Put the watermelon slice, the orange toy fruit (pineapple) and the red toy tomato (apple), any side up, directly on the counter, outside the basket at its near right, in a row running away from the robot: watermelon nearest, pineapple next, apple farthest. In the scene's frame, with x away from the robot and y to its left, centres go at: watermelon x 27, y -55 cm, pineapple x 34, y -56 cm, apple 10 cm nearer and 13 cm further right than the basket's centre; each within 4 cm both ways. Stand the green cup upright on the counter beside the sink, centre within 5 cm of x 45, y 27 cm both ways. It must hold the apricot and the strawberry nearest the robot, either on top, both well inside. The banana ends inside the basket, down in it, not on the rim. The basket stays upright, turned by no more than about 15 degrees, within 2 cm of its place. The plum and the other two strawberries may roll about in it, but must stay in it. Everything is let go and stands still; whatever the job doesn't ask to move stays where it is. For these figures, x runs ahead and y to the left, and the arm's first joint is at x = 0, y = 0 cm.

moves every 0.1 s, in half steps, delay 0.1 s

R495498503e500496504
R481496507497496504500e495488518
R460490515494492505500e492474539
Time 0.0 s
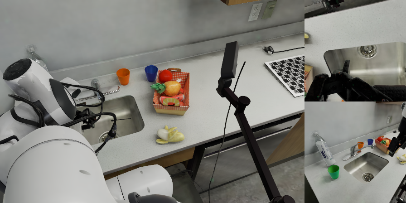C547 R434659366512597522402515490088e490572253

R433484526491488509500e486456567
R406480539486484513500e477442600
R384480554483480515500e467430629
R367486569477478518500e454428658
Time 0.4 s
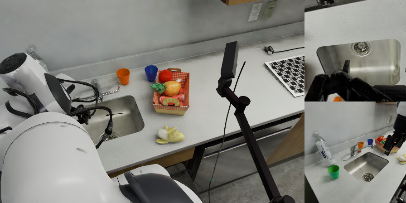C547 R427657369508597521402512485088e488568260

R356496583476478518500e441430682
R349510597474480519500e428442699
R346528610474482519500e416458712
R347546621476482518500e406478719
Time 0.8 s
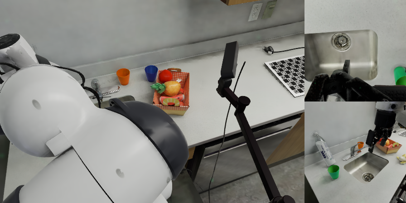C547 R409656380498599513403502475088e482560280

R351564628477484516500e399500718
R359582631478486515500e393524711
R369598632481488511500e390544700
R382610628485490510500e390562682
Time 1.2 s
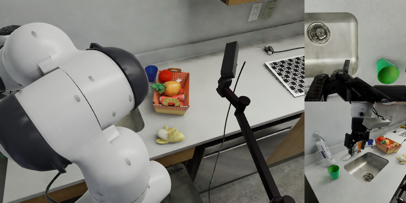C547 R390664396490599503405492469088e469558308

R396616619488492508500e397574663
R407616607492492506500e406582641
R423608593493492503500e416582616
R435594578495494503500e429576592
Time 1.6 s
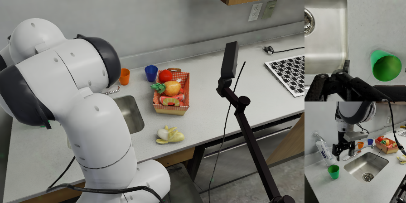C547 R377682412488599497407488466088e456567330

R448574563497494504500e445564569
R461548548e460546546
R473522531e476528525
R481502520
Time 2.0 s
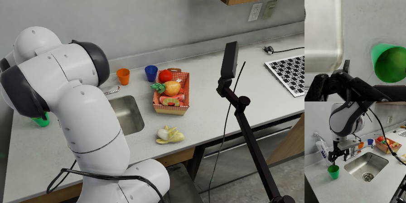C547 R372695419488599494407487465088e448576341

R486492513
R489490510
R492492506
R494494505
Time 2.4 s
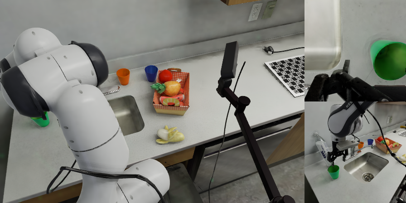C547 R370695421488599495407487465088e447577342

R495496504
R497498504
hold
hold
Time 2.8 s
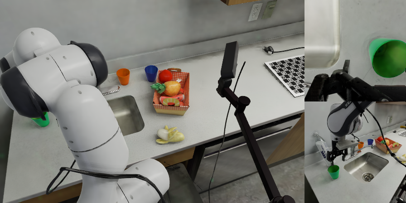C547 R370694421487599495408486464088e447577342

hold
hold
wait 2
R497512504500500500469
R495524509500500500469
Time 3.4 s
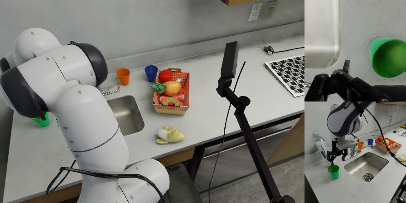C547 R370695421487599495408486464087e447577342

R494536510500500500463
R491544509500500500473
R491544509500500500483
R490542507503500501493
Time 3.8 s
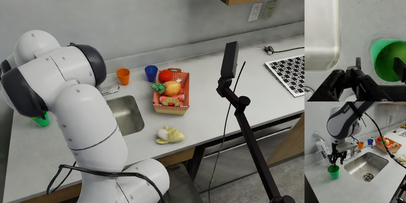C547 R369699422487599493408486464052e445579344

R489534505
R491530504
R493518503
R495508504
